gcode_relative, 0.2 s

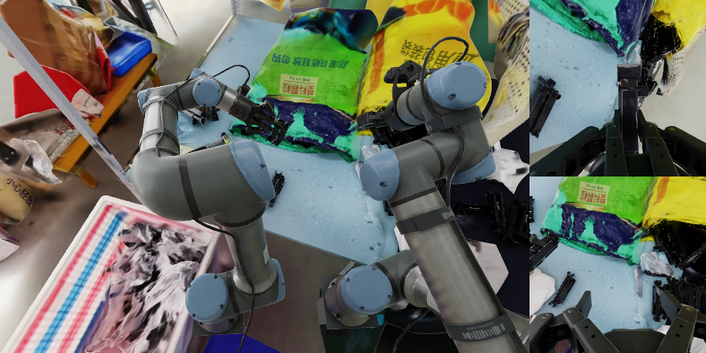R 374 -266 422, 49 1 -87, 2 -100 -1, 88. L 531 -5 243, -20 -82 -54, 23 -57 79, 22. Camera -120 48 1013, 51 -1 -86, -4 -100 -2

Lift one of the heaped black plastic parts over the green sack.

T2 G91 G1 X0.7 Y0.7 Z-0.2 A0.0 B0.0 C-0.2 S0.3
